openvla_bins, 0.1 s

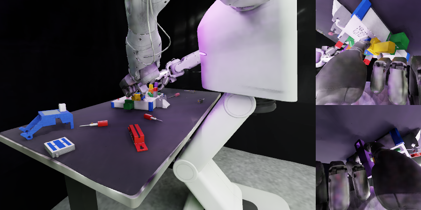R -17 -93 1080, -25 97 -4, 94 23 -24, 19, tips -37 -81 197, -34 -106 195, -18 -75 99, 1 -78 90, 19 -87 80. L -103 -47 813, 15 71 69, -96 -8 28, 28, tips -44 78 197, -43 115 198, -17 75 101, 3 76 93, 21 82 84. Camera 243, 0 -97 -26

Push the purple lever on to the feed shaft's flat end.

128 128 127 128 128 128 12 128 128 128 128 128 128 128 128 128 128 128 128 128 128 128 128 128 128 128 128 128 53 128 128 128 128 128 128 128 128 128 128 128 128 128 128 128
